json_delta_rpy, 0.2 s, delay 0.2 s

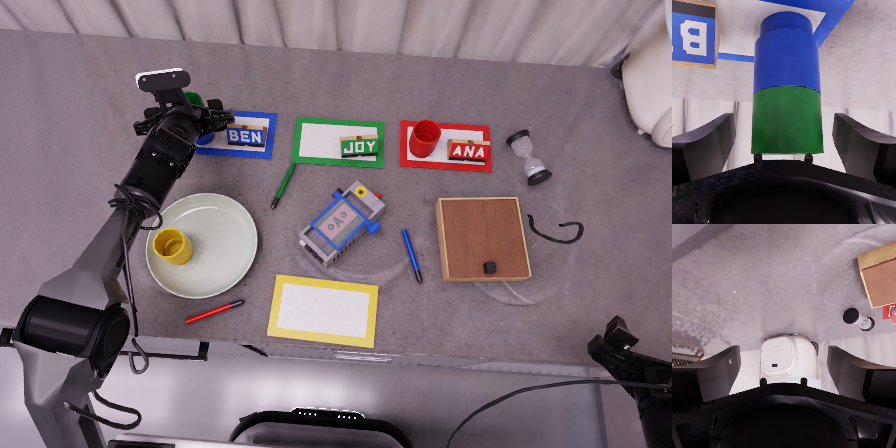R 223 -429 192, 67 -38 -64, 49 87 0, 84. L 613 262 93, 76 18 -63, -22 98 1, 79. Camera 152 -26 762, 35 1 -94, 5 -100 1

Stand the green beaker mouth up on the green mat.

{"right": {"grip": 1.00}, "left": {"position": {"x": 0.0, "y": 0.7, "z": -0.2}, "grip": 0.93}}
